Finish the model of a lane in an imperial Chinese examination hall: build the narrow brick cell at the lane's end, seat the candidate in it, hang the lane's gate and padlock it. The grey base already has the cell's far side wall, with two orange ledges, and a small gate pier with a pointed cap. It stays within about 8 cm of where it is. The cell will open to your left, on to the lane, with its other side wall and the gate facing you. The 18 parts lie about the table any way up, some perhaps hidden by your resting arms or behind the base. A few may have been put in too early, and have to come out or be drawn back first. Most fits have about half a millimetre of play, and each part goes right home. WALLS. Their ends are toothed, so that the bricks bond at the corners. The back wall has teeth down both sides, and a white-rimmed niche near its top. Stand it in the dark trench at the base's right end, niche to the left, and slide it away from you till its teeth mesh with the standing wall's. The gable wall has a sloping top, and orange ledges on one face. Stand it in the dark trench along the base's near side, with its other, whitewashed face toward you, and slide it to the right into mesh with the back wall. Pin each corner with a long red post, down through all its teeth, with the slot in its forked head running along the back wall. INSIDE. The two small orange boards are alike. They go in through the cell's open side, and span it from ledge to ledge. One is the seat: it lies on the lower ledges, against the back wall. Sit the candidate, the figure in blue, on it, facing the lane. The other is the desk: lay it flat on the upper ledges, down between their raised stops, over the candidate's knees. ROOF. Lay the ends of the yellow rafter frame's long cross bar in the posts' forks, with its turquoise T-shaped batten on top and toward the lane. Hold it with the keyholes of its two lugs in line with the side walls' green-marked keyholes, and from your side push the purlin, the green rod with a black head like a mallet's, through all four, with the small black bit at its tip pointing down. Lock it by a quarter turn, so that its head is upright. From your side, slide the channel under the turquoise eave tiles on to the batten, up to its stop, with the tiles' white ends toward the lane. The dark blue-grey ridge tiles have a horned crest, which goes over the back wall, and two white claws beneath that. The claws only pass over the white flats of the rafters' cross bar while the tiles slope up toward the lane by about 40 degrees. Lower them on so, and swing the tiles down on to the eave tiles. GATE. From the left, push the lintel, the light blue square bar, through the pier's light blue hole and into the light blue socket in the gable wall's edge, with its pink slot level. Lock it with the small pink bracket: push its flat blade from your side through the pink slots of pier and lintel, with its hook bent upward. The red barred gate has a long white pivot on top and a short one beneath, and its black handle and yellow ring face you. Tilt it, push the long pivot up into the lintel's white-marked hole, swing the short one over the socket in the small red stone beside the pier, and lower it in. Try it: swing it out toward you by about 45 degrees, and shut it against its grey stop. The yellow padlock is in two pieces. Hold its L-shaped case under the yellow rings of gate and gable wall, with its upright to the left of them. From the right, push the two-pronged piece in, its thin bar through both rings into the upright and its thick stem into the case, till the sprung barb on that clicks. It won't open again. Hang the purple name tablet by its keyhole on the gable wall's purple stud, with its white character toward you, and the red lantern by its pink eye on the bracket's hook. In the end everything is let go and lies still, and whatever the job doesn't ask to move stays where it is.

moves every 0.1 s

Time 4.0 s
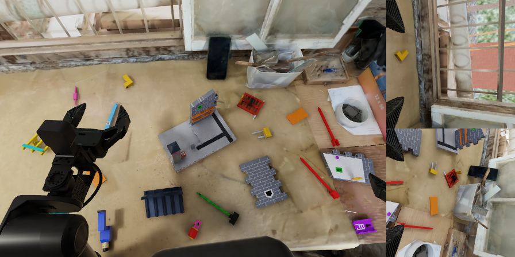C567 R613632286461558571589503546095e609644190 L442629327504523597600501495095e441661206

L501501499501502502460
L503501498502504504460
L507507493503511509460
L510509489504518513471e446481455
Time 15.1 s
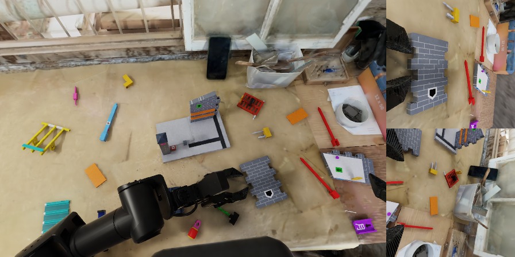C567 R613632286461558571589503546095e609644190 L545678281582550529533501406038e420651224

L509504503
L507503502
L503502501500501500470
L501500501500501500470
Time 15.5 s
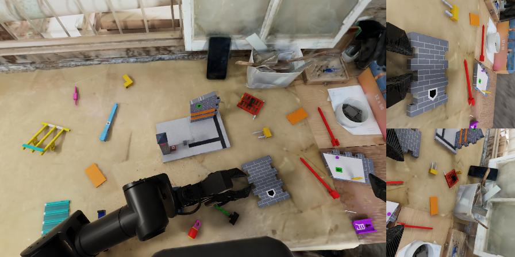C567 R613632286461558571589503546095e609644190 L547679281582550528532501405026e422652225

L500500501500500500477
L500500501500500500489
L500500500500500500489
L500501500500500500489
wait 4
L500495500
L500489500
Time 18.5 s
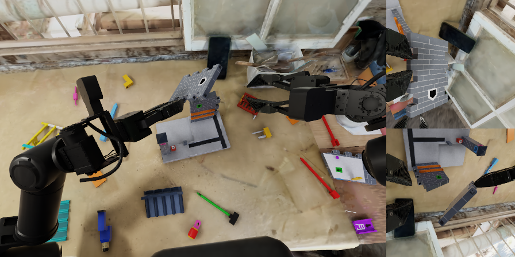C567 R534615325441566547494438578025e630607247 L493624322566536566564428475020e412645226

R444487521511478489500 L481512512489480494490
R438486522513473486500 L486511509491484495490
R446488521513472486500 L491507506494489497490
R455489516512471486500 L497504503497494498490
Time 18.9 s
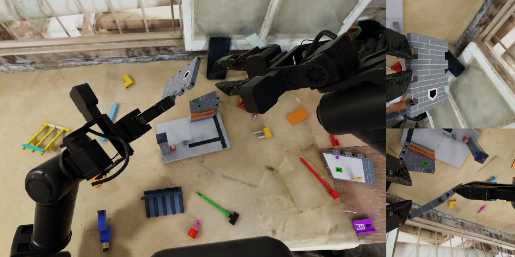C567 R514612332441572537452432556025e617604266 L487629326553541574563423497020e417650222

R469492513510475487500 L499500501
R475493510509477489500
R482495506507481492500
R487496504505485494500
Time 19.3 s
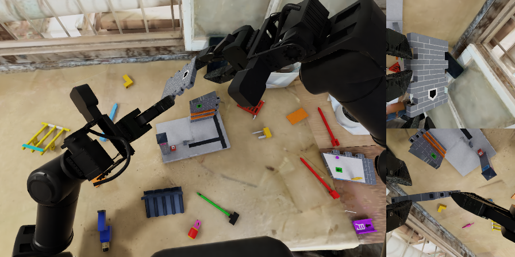C567 R507612336445578529427438529025e607600275 L487629326552541575563422498020e417651222

R490497501503489497500
R491497500501493499500
R494497499500496501500
R494496497500498502500
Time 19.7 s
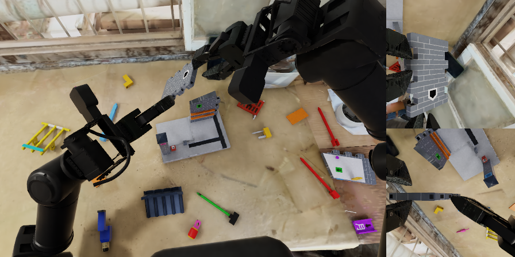C567 R506612337446580527422441521025e604599277 L487629326553541575563422498020e418651222

R495496497
R495496497499499503500
R495497497498499503500
R496498498
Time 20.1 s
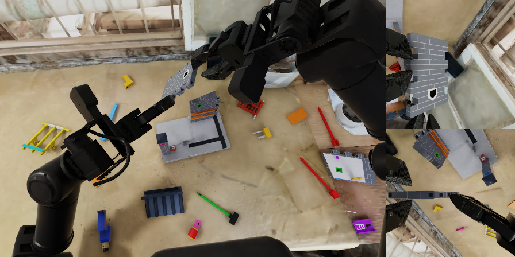C567 R505612337445579526423440521025e604599277 L487628326553541575563422498020e418651222

R498499498
R498499499
hold
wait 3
R497503501
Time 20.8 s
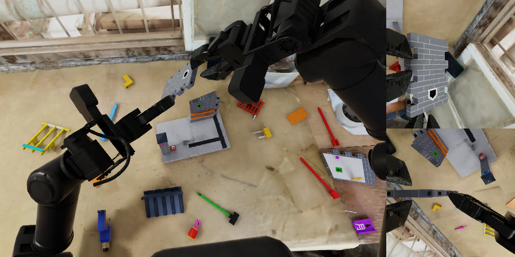C567 R504611336444579526424439521025e603599278 L487628326553540575563422498020e418651222

R494507503
R493511504501500500500
R492512504
R492512502
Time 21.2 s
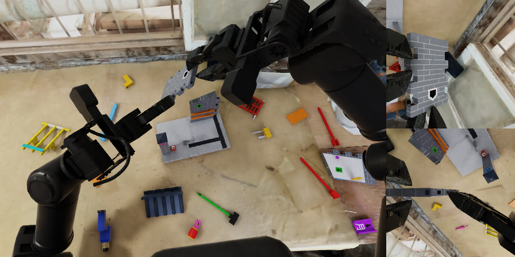C567 R501615338444578527424438521025e602600278 L487628326553540575563422498020e418651222

R492511502
R495509502
R497507502
R498504501500500500475
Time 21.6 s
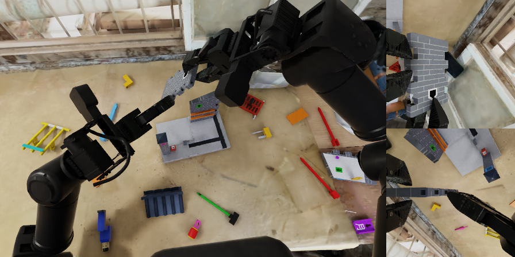C567 R499617339444578527424438521022e600602279 L487628326553540575563422498020e418651222

R499502500500500500475
R500501500500500500483
R500500500500500500487
R500500500500500500487
R500500500500500500487
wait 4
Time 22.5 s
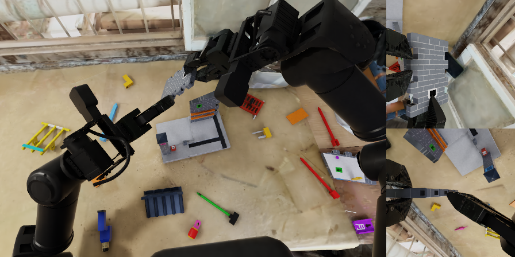C567 R499618339444578527424438521014e600602279 L487628326552541575563422498020e418651222

L501500500500500500514
L501500500500500500512
L500500500500500500510
hold
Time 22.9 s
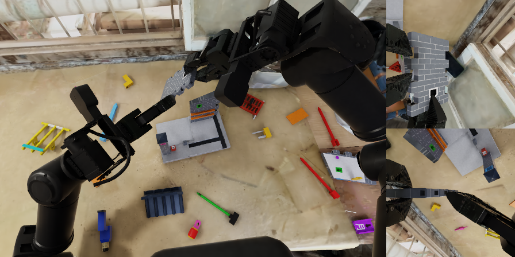C567 R499618339444578527424438521014e600602278 L487628326553540575563422498030e418651222

hold
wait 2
L497499497
L495497494
L493496491
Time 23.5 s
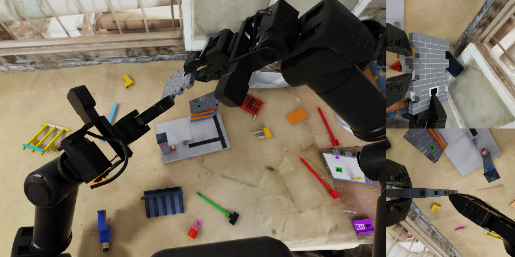C567 R499618339444578527424438521014e600602278 L486627324553540575563422498030e417651220

L491495489
L488493485
L486491482
L488493486
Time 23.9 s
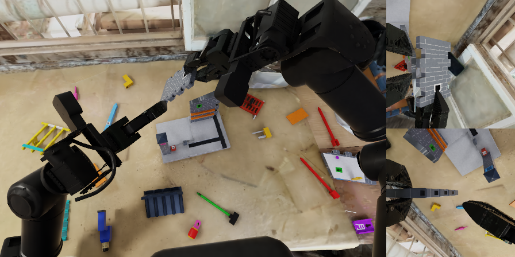C567 R499618339444578527424438521014e600602278 L482624318553540575563422498030e414650217

L491496491
L496499496
L498500499
hold
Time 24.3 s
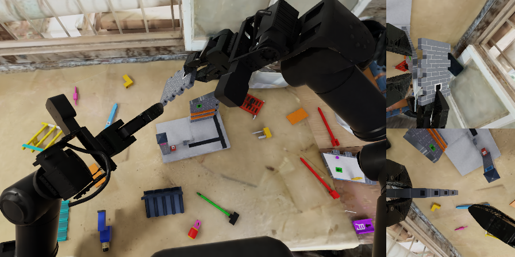C567 R499618339444578527424438521014e600601279 L480623317553540575563422498030e412649215

hold
R501497499501499498490
R502493498502497495490
R505482497504493489490
R507474496505490485490
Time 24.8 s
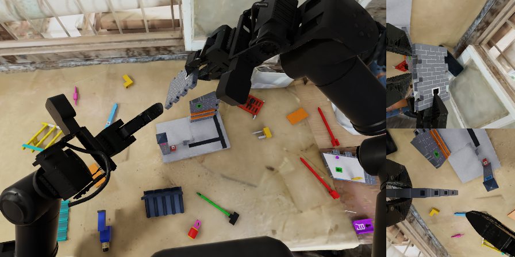C567 R501614337451584525416447513014e597597281 L480623317553540575563422498030e412649215

R511462494508484482490
R517458491509479480490
R523461492507477484490e488451505
R526469492505476488490e493455500
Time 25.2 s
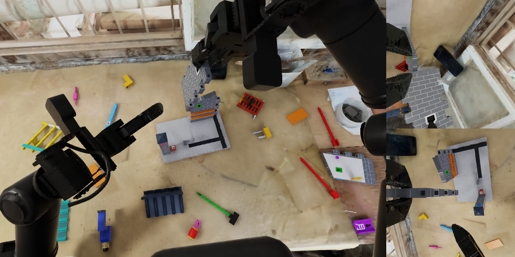C567 R509601332465592520407469480014e591581284 L480623317553540575563422498030e412649215

R538482493504478488490
R540492491502478489490
R544512489500484486490
R552525491500491482490
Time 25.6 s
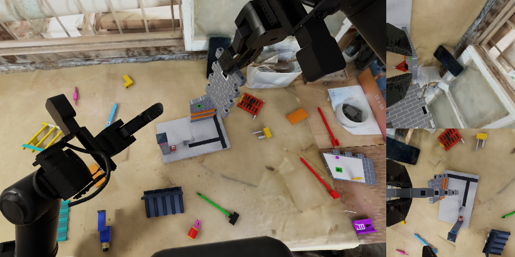C567 R525602327477596512413485453014e593570282 L480623317553540575563422498030e412649215

R545541489500499482490
R536552491500506483490
R518559491500510493490e527516490
R507564493500513501490e529523488
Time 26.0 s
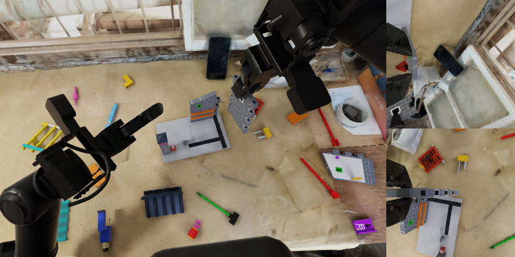C567 R535623325493599515408499462014e602572278 L480623317553540575563422498030e412649215

R501556497501512507490
R494551497502509512490
R492540498502507512490
R494533498501505510490
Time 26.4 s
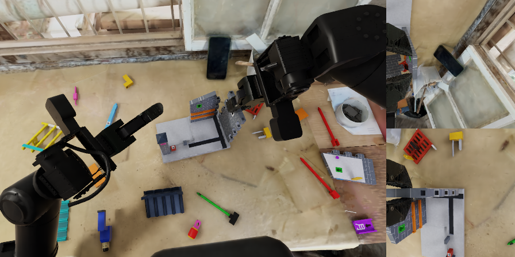C567 R532641325480596520405486473014e612582273 L480623317553540575563422498030e412649215

R495522499501503507490
R498515499501503504490
R499506500
R501502499
